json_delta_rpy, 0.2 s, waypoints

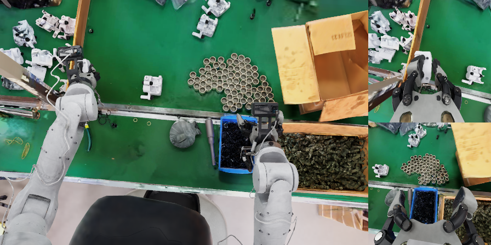R 452 -241 223, 81 13 -58, 16 -99 0, 120. L 539 338 161, 71 25 -66, 28 -96 -5, 16. Camera 216 -45 1173, 18 3 -98, 15 -99 0

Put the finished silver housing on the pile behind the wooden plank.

{"left": {"position": {"x": 15.8, "y": 28.9, "z": 3.0}, "rotation": {"roll": 1.0, "pitch": -0.1, "yaw": 8.0}, "grip": 0.00}}
